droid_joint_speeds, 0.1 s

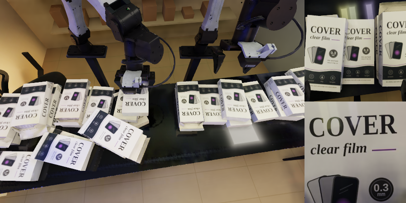R joints 50 114 95 -57 17 47, 318 -8 121, 38 0 -92, 0 -100 0, 92. L joints 2 73 71 -64 0 2, 289 319 210, 41 1 -91, 1 -100 -1, 98. Camera 604 51 583, -45 0 -89, 0 100 1

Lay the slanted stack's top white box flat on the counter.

[0.11, 0.28, 0.39, -0.09, 0.01, 0.04, 0.11, 0.01, 0.02, 0.01, -0.03, 0.02, 0.01, 0.00]
